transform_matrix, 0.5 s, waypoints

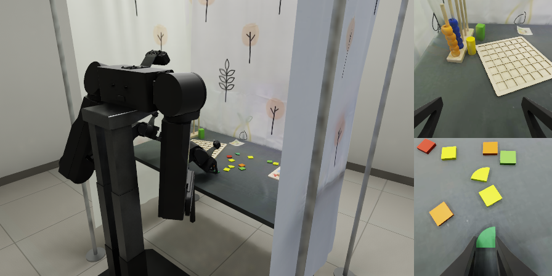R 339 -64 15, 64 -16 -75, -29 -96 -5, 23. L 331 275 113, 89 0 -45, 0 -100 0, 99. Camera -559 -776 589, 72 60 -34, 64 -77 0
right matrix: 0.713 -0.291 0.638 0.339 -0.249 -0.956 -0.158 -0.064 0.655 -0.047 -0.754 0.015; gripper: 0.023
left matrix: 0.450 0.000 0.893 0.331 0.001 -1.000 -0.001 0.275 0.893 0.001 -0.450 0.113; gripper: 0.099

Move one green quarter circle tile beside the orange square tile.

right matrix: 0.703 -0.288 0.650 0.344 -0.238 -0.957 -0.166 -0.066 0.670 -0.038 -0.741 0.020; gripper: 0.017
left matrix: 0.451 0.000 0.893 0.332 0.002 -1.000 -0.001 0.275 0.893 0.002 -0.451 0.113
